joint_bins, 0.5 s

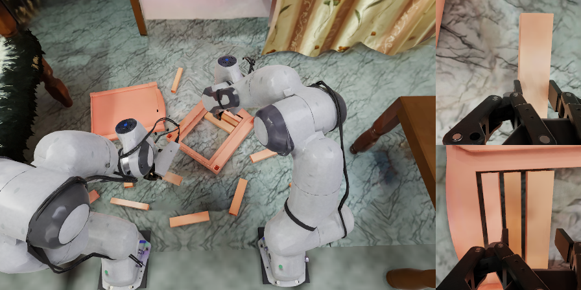R joints 15 26 5 -116 -4 143 -29, 566 -92 72, 1 0 -100, -77 64 -1, 57. L joints -13 -13 -11 -171 -30 154 -64, 277 174 75, -7 -16 -98, -92 39 0, 35. Camera -129 -30 1114, 46 -3 -89, -3 -100 2

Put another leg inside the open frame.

113 116 121 115 131 131 128 231 132 148 119 163 144 114 115 1
